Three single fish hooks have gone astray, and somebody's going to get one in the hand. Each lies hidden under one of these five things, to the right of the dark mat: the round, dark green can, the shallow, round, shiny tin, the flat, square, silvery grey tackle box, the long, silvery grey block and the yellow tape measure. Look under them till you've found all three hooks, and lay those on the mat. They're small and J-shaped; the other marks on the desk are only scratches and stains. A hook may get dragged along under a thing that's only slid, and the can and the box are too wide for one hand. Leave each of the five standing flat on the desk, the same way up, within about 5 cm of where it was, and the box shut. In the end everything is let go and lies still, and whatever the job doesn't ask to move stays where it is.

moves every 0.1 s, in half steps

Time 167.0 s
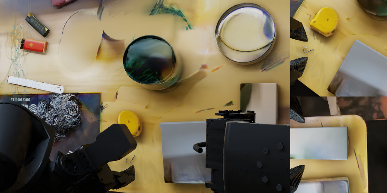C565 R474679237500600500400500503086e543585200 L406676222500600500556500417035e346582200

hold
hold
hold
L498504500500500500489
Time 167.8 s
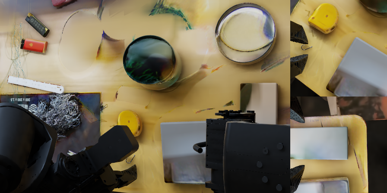C565 R474679237500600500400500503086e543585200 L407678221502600500556499417024e345580201

L491506502
L495504503
L500500500
hold
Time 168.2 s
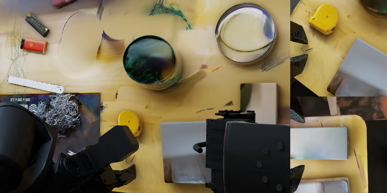C565 R474679237500600500400500503086e543585200 L406678222501600500556500417024e344579203

hold
hold
hold
L500500500500500500493
L500500500500500500493
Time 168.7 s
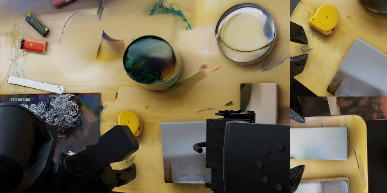C565 R474679237500600500400500503086e543585200 L406678222501600501556500417021e344579203

L500500498500500500478
L501502496498500500480e494486517
L501500496498500500488e494486517
L500500500
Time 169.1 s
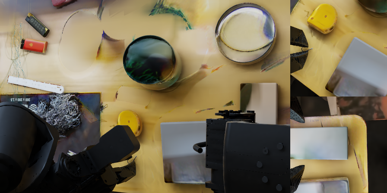C565 R474679237500600500400500503086e543585200 L407677222501600500556499417009e344578205

L500500500
L503498503
L502500499500500498514
hold
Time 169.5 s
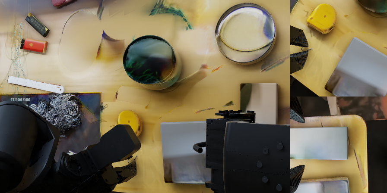C565 R474679237500600500400500503086e543585200 L407677222501600500556500417014e344578206

L498500500500500500496
L499500498500500500492
L499500498500500500493
hold
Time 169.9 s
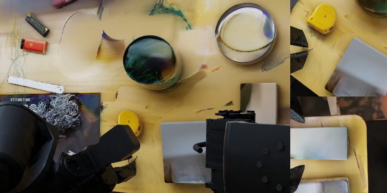C565 R474679237500600500400500503086e543585200 L407677222502600500556499417009e344577205

hold
hold
L478482496500502500491
L458462495500506500491
L423448495500516500495
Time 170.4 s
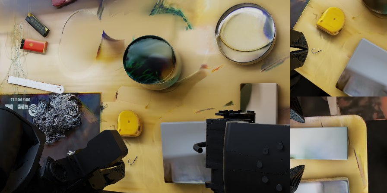C565 R474679237500600500400500503086e543585200 L401673220502600499553498415000e338572204

L403444498502522500500
L380462494503530503500
L377482487502536500500
L379500479500532502500
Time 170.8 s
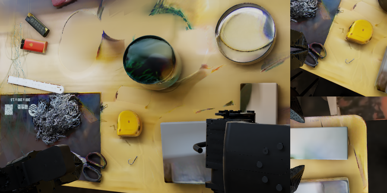C565 R474679237500600500400500503086e543585200 L379668220502600501533500406000e324554197

L382512476500528502500
L394526477498518501500
L405536478498512501500
L440534491
